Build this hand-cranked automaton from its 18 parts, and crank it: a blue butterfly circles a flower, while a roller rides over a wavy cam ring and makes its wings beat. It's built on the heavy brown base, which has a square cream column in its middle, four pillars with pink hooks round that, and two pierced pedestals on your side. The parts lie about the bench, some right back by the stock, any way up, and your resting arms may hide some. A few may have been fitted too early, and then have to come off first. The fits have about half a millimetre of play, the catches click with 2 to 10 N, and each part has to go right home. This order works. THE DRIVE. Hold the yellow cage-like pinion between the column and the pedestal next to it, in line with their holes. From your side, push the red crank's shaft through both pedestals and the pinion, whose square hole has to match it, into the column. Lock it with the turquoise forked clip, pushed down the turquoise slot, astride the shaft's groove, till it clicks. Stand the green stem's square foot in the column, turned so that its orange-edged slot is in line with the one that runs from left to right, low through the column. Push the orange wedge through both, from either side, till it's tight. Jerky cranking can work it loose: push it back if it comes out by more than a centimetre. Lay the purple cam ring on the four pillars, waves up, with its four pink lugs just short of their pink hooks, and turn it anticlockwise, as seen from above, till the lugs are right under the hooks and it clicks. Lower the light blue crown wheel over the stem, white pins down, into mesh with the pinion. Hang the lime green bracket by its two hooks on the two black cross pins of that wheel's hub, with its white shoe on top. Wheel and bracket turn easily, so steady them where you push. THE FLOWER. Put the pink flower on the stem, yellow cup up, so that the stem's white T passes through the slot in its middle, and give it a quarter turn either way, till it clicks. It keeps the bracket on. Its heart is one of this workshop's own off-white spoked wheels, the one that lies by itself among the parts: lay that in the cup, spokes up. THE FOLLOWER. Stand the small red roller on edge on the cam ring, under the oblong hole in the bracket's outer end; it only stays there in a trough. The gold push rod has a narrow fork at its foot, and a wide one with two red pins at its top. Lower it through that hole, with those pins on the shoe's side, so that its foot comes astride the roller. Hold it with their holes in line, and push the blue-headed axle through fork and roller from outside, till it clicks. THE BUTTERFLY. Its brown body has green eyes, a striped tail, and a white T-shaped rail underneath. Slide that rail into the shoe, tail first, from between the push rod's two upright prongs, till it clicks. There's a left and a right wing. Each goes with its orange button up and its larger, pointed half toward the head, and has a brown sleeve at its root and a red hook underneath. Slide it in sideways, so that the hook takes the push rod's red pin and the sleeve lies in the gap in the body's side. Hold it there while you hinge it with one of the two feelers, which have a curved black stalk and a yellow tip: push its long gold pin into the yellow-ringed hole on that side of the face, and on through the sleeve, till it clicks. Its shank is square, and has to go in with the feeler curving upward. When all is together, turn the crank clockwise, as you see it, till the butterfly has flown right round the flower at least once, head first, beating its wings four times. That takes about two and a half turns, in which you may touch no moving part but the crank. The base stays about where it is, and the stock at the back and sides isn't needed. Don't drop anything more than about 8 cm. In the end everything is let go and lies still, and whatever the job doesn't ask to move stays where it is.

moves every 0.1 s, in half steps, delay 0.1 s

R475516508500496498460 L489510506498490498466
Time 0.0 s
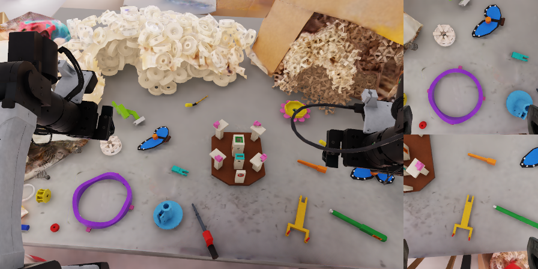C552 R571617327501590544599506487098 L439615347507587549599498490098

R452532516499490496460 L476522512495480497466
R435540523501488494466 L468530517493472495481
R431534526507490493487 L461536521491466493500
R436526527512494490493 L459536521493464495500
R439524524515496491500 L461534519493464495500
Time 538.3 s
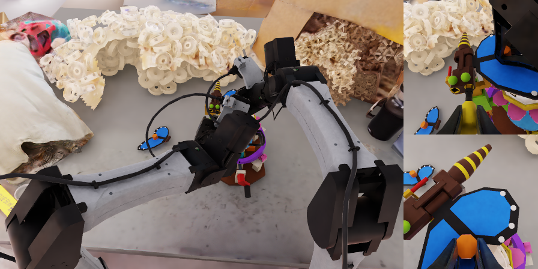C552 R520632382455573551579506561017 L511630368505533594594529485012

R495502493498498500500 L499500506
R492504489 L499498504502498498500
R489504486496496501500 L497498505
R487506482494494501500 L497496507
R484508478494494501500 L497496509504496497500
R482508477492492501500 L495494509503496495500
R479510473490492502500 L496494511503496495500
R479510473490492502500 L495494509503496495500
R479510473490492502500 L495494509503496495500
R479510473490492502500 L495494509503496495500
R479510473490492502500 L495494509503496495500
R481510473492492501500 L495494509504496497500
R482508475492492503500 L495494509504496497500
R482508477492492503500 L495494509504496497500
R482506477494492503500 L495494509504496497500
R482506477494492503500 L495494509504496497500
R487504484494494503490 L497494507504498497490
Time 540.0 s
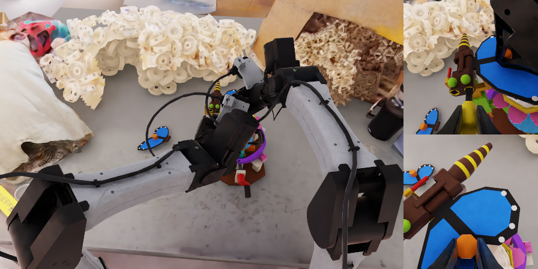C552 R520633382455573551579506561016 L511630369505533594594529485012

R490502488496496501490 L496496503
R493502493496496501485 L496496501502498498490
R495502493496496501485 L496496501
R498500498498498500485 L498498498
R500498502 L497498496500500500490
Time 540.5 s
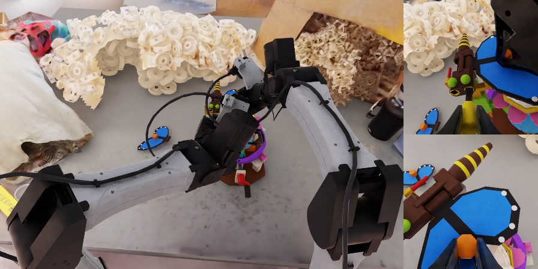C552 R520632382455573551579506561016 L511630369505533594594529485012

R503498504500500500490 L497498494
L497498494
L497500496
R500500502500500500514 L497498496500500500519
R500500502500500500514 L497500494500500500519
R501500504500500500512 L497498494500500500515
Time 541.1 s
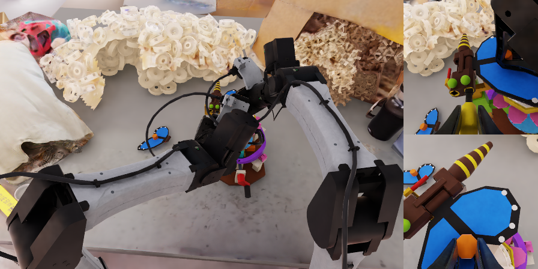C552 R519634379454575547578509563028 L511630369505533594595529485029

R509490519508504499500 L499500494
R510490521508504499500 L499500494
R510490521508504499500 L501500494
R510490521508504499500 L499500494
R511492518508504499500 L499500494
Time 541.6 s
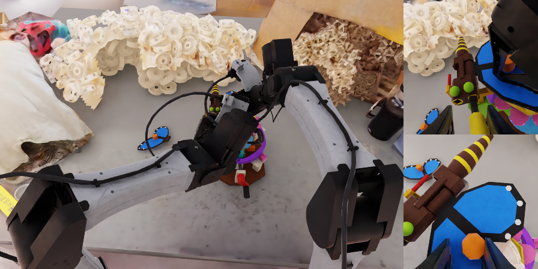C552 R518633380453575547577509563028 L511630369505533594595529485029

R511494516508504499500 L497500494
R508494513506504499500 L497500496
R506496509 L495500497
R507500505 L495498497
R507502503 L498498498
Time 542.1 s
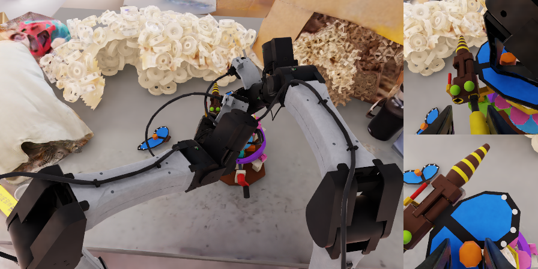C552 R518632381453573549577507563028 L510630369505533594594529485029

R506502501
R504502501
R504502499
hold
hold
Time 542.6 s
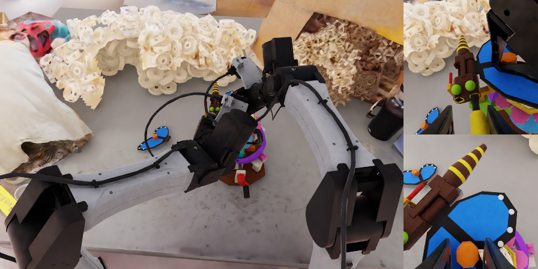C552 R519632382454573550578506562028 L510630369505533594594529485029

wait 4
R506494499 L505498491
R512484498502504500500 L511498482500502500500
R517474491 L512494474
R519466481 L509490470
R535460478499508494500 L503486467
R551452477498514488500 L500484464
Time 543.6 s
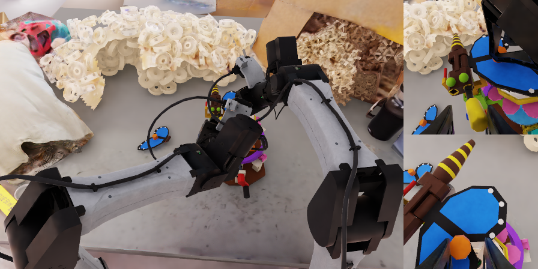C552 R522632382456574550580507560028 L512629364506533594594529484029

R571462490498522478500 L497484460
R581482499495528472500 L497484458
R581508501493530469500 L496464487495500507500
R578526503489530469500 L498444514490502514500
R570536505487528472500 L501430532488504514500
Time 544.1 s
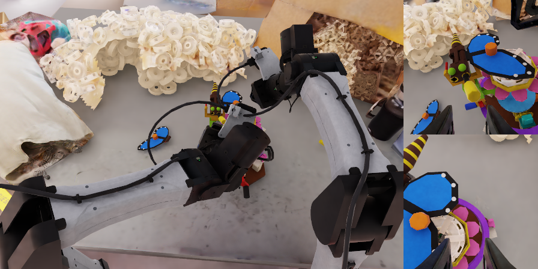C552 R536628383476579556588494547028 L513622358506534594594530483029

R574538508487530470500 L498444549480512524500
R582536507488532467500 L493478556468518538500
R568526505492526475500 L495510545466520540500
R573526502493528473500 L492524540464524540500
R580530503493530469500 L486530537460530541500
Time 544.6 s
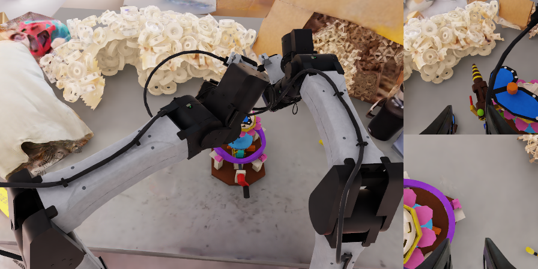C552 R548635386498585553593482533028 L510607369506542591591536477029

R565524501493524473500 L489528532465526534500
R571534500491526471500 L481530534465528530500
R579538501491530469500 L479542530459532531500
R565530499494524475500 L486542525466528526500
R572534496493526471500 L478548528464528524500
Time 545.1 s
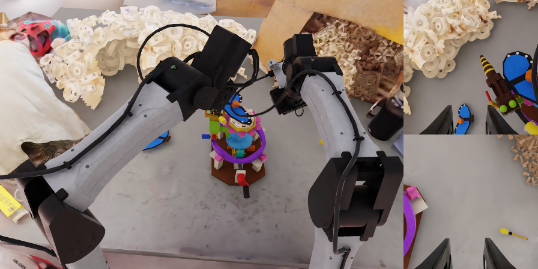C552 R561641387520586548592468520028 L503606377508558581582543462029

R578538493492528467500 L475558522457534523500
R564532493493524473500 L485548521465530518500
R570540492493526469500 L471556523462530514500
R577544487492528465500 L468568517458536513500
R561534488493524471500 L480558513465532510500
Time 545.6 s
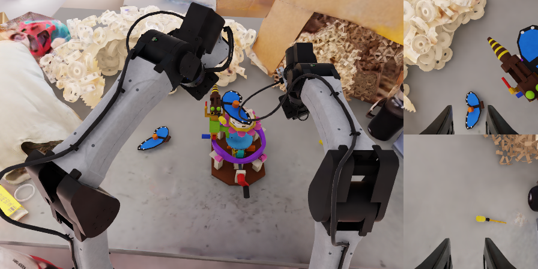C552 R573647386540582541588453509028 L495611381511572568572542444029

R568538484493526469500 L471566519462534504500
R574540482494528464500 L472574515458538501500
R560532482495522470500 L486562513465534498500
R561536478492524467500 L476570514464534494500
R563536475494524464500 L473576509462536490500
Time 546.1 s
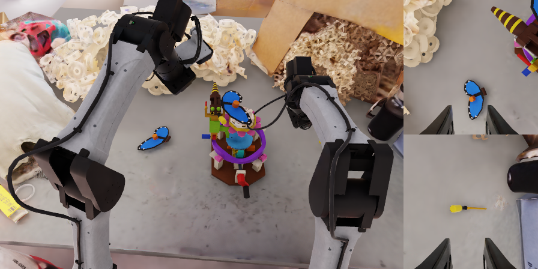C552 R584655384558576531580439500028 L485619386517584552563531429029

R555532477495522468500 L481564509468534489500
R558540468492524467500 L472570517469532483500
R559542464494524464500 L472576513470534479500
R553538463494522466500 L478572512472534476500
R536544472495518470500 L470574515475532472500
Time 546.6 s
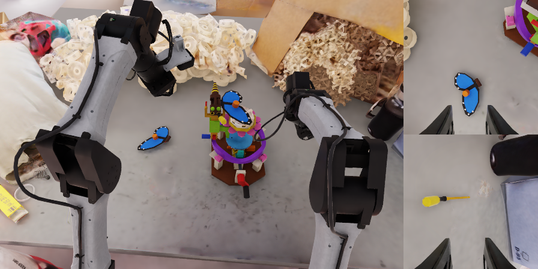C552 R594663378573566520568426495028 L475629389529589536555515418029

R522542484498514474500 L472578515476532467500
R511544490498512478500 L476576514478530465500
R499548496499508484500 L472582513480526463500
R492548501500506488500 L471588511481526461500
R483548505498504490500 L469586509485524458500
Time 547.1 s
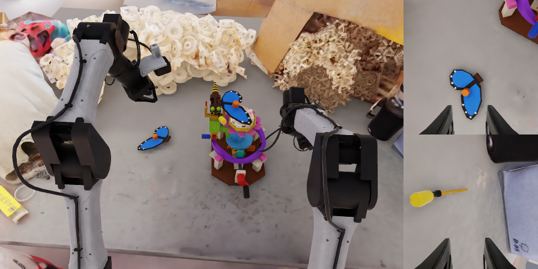C552 R598673377579559514560421491028 L465640392545587522547498412029

R479546506499502492500 L467584512490520455500
R478544504499500492500 L470586513494518454500
R483536505499500494500 L469586511498516454500
R488522500501502494500 L488564510502514461500
R491514495499502492500 L489564506502510461500
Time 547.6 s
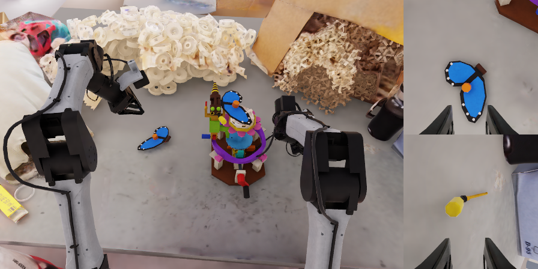C552 R595681379580559514560421491028 L453654394561578516542486410029

R493506495497502492500 L488566502506508461500
R493500495497500492500 L479582497505506457500
R493502493497500492500 L482566501502504465500
R493500493497500492500 L490566502505504469500
R493502493497500494500 L506560499505504471500
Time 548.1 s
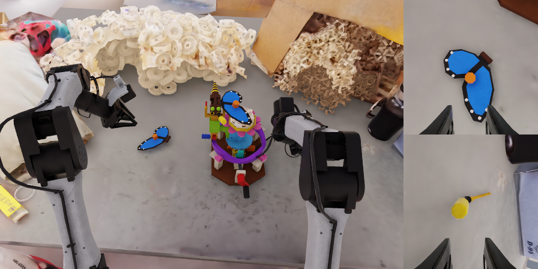C552 R595681380581557514559420490028 L447665394571568518540482410029

R497504492 L513564492503504471500
R501506492 L513546496504504475500
R503506493 L520538501503504479500
R501504496 L525534502501502482500
L530536499499502482500
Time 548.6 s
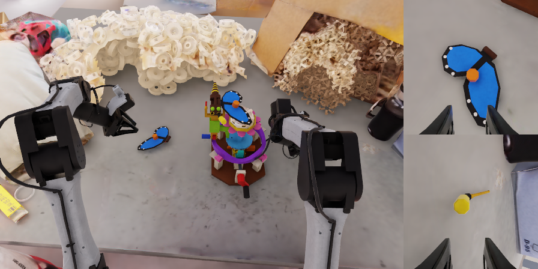C552 R594682379582556514557419491028 L448671393575564518537483409029

L530534495497502482500
L528528497497502482500
L532524497495502485500
L532524497495502485500
L533528492493502483500
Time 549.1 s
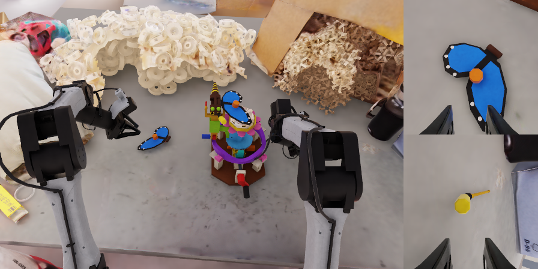C552 R594682379582556514557419491028 L450675393575563519537484408029

L531528493493502483500
L527524491493502483500
L523518492493500483500
L521516490493500483500
L521516490491502483500
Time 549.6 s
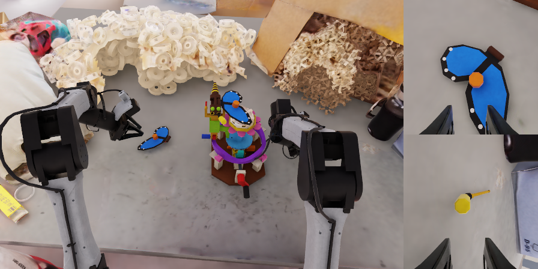C552 R594682379582556514557419491028 L451677394575563520537485408029

L521512490493502485500
L521510490493502485500
L519510491494502487500
L515512491494502489500
L509510492495500493500
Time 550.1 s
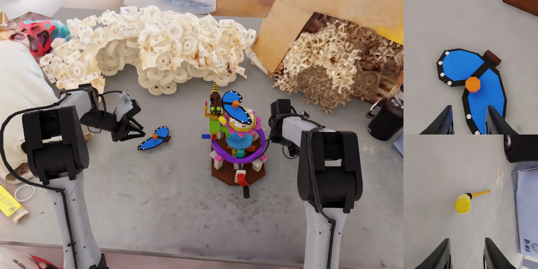C552 R594682379582556514557419491028 L453677393578560518535482408029

L503506495
L502500498
hold
hold
hold
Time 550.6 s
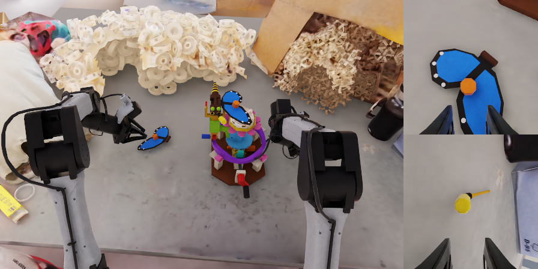C552 R594682379582556514557419491028 L454678392580558517535479409029

R511506516 L507504503
R521512529498502500500 L515510506
R525514540 L524516508
R529512542 L524518510
R523502527 L514514512
R520498523 L510514512
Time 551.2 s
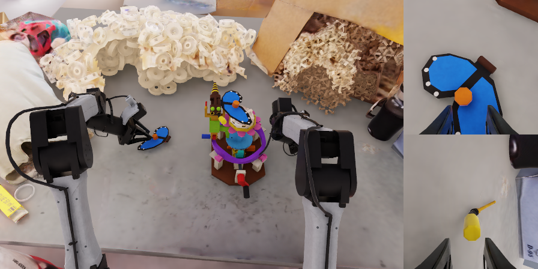C552 R598685383582556512557418491028 L458680392580558516534478409029

R516498524 L508514513
R514498522 L506514509
R511500516 L508514509
R508498513 L508514509
R504496513 L508518509
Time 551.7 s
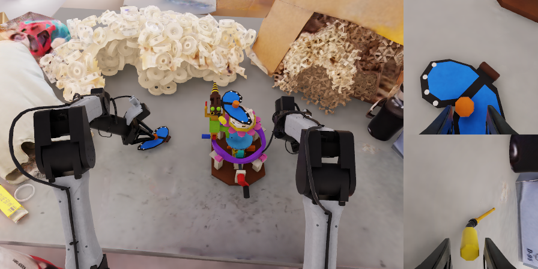C552 R599686385582556511557418492028 L460681393580558517535479409029

R504494513 L510518509
R504494513 L510518509
R504496512 L508518509
R503498506 L503514508
L499512506
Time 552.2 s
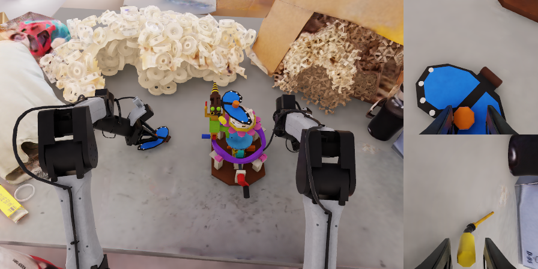C552 R600685386582556512557419491028 L463683394580558517535478409029

L497510507
L497508505
L497508505
L497508505
L497508505
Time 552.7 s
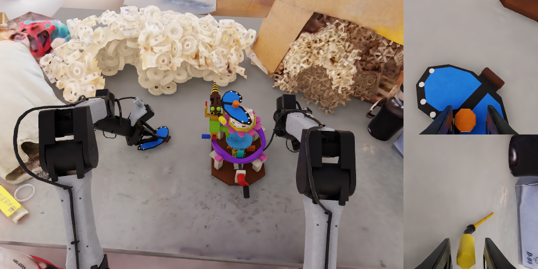C552 R600685386582556512558419492028 L463684394580558517535479409029

L496508503
L498506502
hold
R500500500500500500471 L498502500500498502470
R500500500498500500471 L498502500500500502470
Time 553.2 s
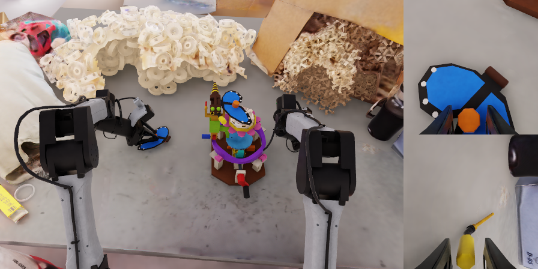C552 R600685386582556513558419491012 L462685395580558518535479409016

R500500500498500500488 L498500498500500502485
R500500500498500500489 L498500498500500502485
R500500498498500500489 L498500498500500502485
hold
hold
hold
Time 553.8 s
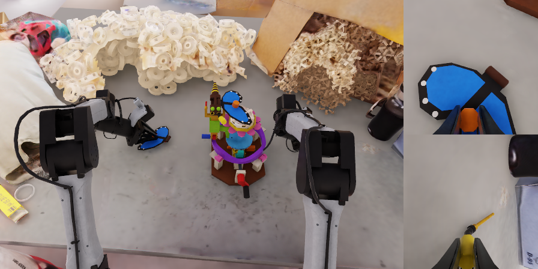C552 R600685387582556512558419492012 L462685395580558518535479409016

hold
hold
hold
hold
R508470501
R518442497
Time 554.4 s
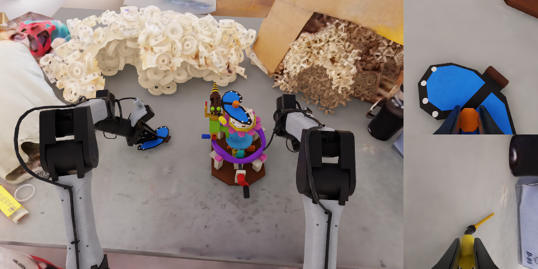C552 R600685386581557512558419493012 L462685395580558518535479409016

R518444497
R517422491502490498490
R510396486501480496490
R504388489505478495490
R498374490509470492490
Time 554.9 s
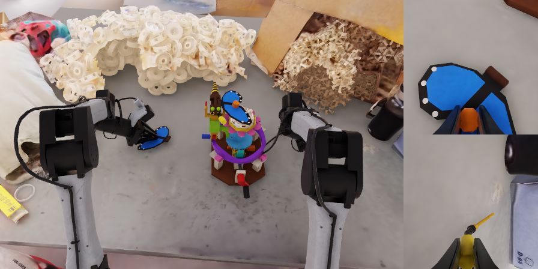C552 R602678382581558513558419501012 L462685395580558518535479409016

R492378487509462492490
R489408484503466493490
R481402483505462491490 L498478498
R472398480507456491490 L498456498
R459396460502450489490 L508422497499496504490
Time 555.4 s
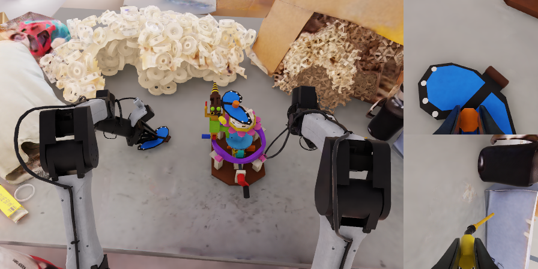C552 R599665376577557528555418515012 L462685395580558518535479409016

R450382458504446489490 L518386497499494506490
R450388466506448489490 L530362499503492506490
R446406468507452491490 L538350500509490503490
R442428471505456491490 L539356502508488501490
R438442468501456492490 L536368496506486501490
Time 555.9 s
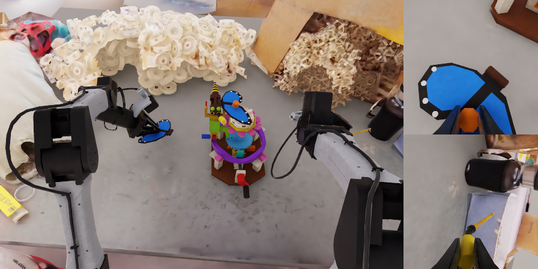C552 R592649366569555547545416531012 L467668393575563520540481410016

R437444464501458492490 L535382488504486499490
R437440462503458493490 L536384484504484499490
R434442458503460493490 L535382478506484497490
R429450453501460494490 L535380476506484497490
R427458451499460494490 L532380474507484495490
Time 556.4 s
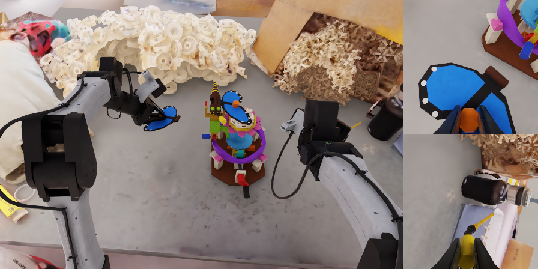C552 R582640358559553561534415541012 L474652390571565527548483414016

R424464448497460492490 L532384472507482495490
R424468448495460493490 L531386466507482493490
R426474447495460493490 L529390467507484493490
R424478448495460495490 L528396471509484490490
R420482444493460493490 L526406471509486490490
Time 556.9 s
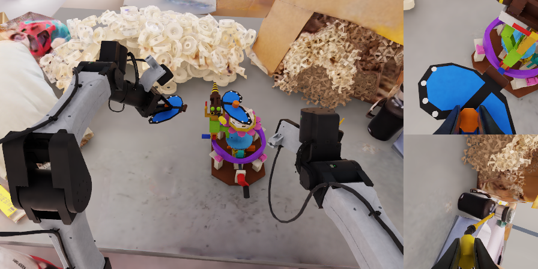C552 R569633348545553572520416550012 L479636384568564535556485418016

R420484448495462495490 L522416474509486490490
R418488449495462495490 L524434486509490492490
R420490448493464495490 L526450496509494492490
R423494452493466493490 L527462504511496492490
R421494454495464493490 L528468508511498494490
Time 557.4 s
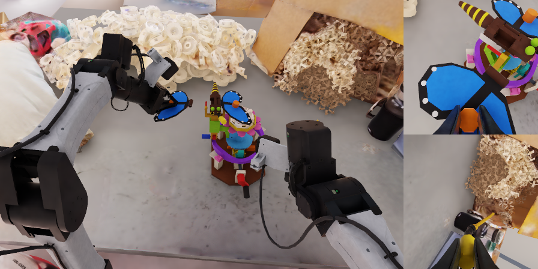C552 R553630339529556578504418557012 L484630381567564537560483422016

R422488456497464494490 L528468510513498494490
R426482460499468496490 L528464511515500493490
R423480462499468496490 L520464511515500493490
R421478467501468496490 L512462510513500494490
R426476472504470497490 L508460511513500494490
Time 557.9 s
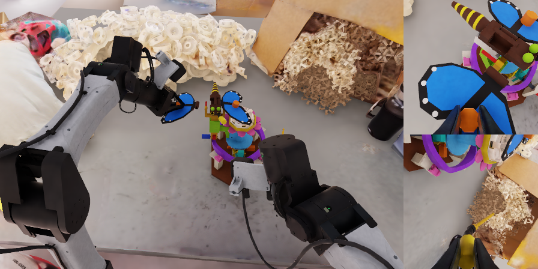C552 R536631332512560579486422561012 L487632381566565538561483422016

R425482478504474497490 L508462509513500494490
R422484483502476498490 L508460509513502492490
R416486486502476498490 L508460509513502492490
R415488492504484501490 L507462507513502494490
R418490495507494505490 L507464503511502494490
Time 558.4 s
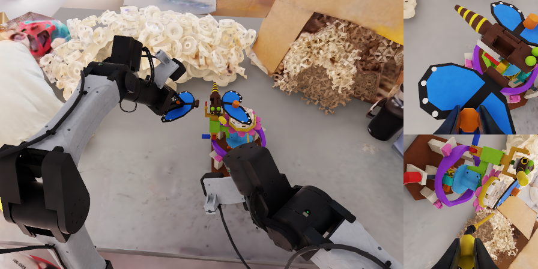C552 R519631328499563578470425560012 L487631382566564539561484423016

R423490501507500507490 L506468501509502494490
R425488513510504509490 L506474499507502495490
R429486522510508511490 L504484499
R450480518512508510490 L502494500
R468478528512508512490
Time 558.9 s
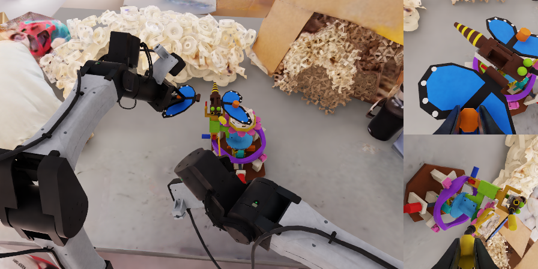C552 R504635330499564577467428560012 L488626382569560542560486421016

R486474535512506512490
R491472542512504512490 L500506500
R493474546512504512490 L500506500
R494476539510500511490 L498506500
R492476536510498511490 L500506500
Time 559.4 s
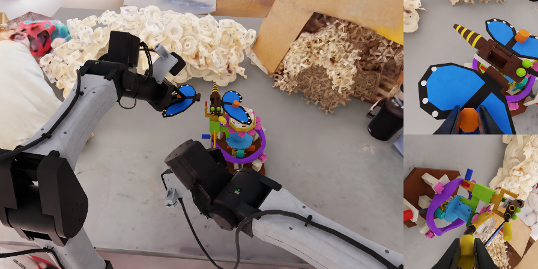C552 R503635336501563578470426560012 L488626382569559542560486421016

R490474524510496511490 L500506500
R489476522510496511490 L500506500
R489476520508496509490 L498506500
R491476522508496509490 L500506500
R491476522508496509490 L500504500
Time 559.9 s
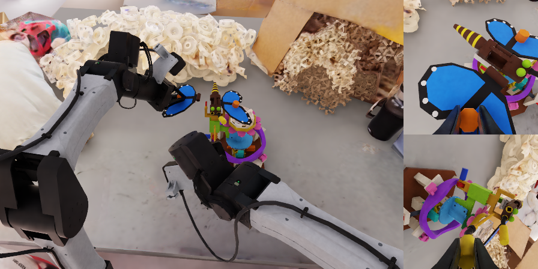C552 R503635340501563578470426560012 L488626382569559542560486421016

R491476520508496509490 L500504500
R489476520508496509490 L498504500
R489476520510498509490 L500504500
R490476516510498509490 L500504500
R490474512510498509490 L498504500
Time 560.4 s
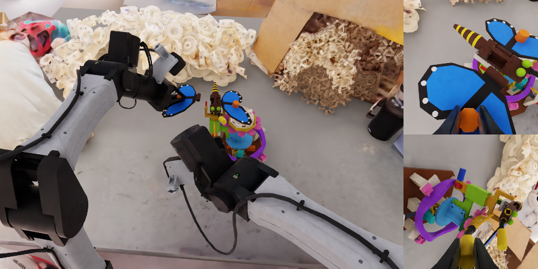C552 R503636343500563578470426560012 L488626382569559542560486421016

R491474508510498509490 L498504500
R491474508508498509490 L498504500
R493474507508498509490 L498504500
R493476507508498509490 L500504500
R495478505507498507490 L500504500
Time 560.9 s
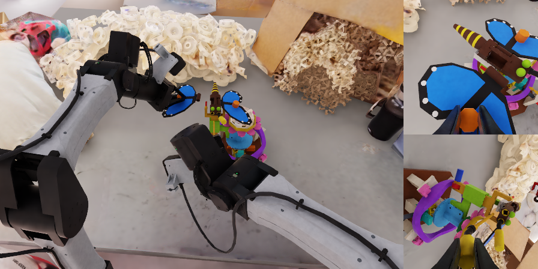C552 R503634343499562578471425559012 L488626382569559542560486421016

R496482503505498507490 L498504500
R498486500505498505490
R500488498
R502490498
R504496497
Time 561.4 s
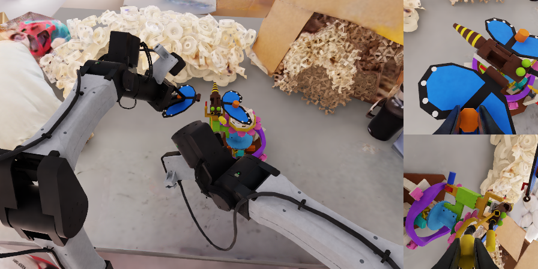C552 R502632344497560580472422557012 L488626382569560542560486421016

R502502498
R502506498
R502508498
R502506498
R502506498
R502506498
R502506498
R502506498
R502506498
R502504500
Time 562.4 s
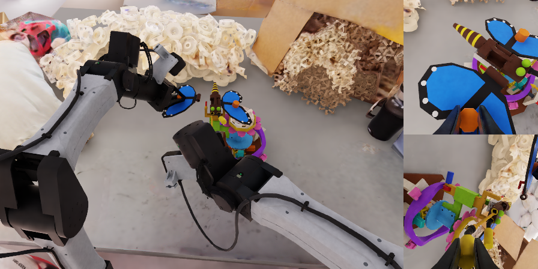C552 R502632344496560580472422557012 L488626382569560542560486421016

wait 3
R500500502498502500490
R499500506
R499500508
R500498510
R498498512
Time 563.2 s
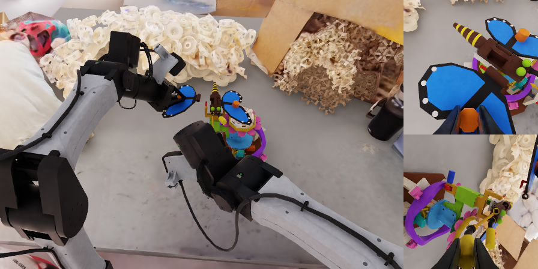C552 R503632344497560580473423557012 L488626382569560541560486421016

R496498513
R494498513
R492498513
R490500514
R490498512
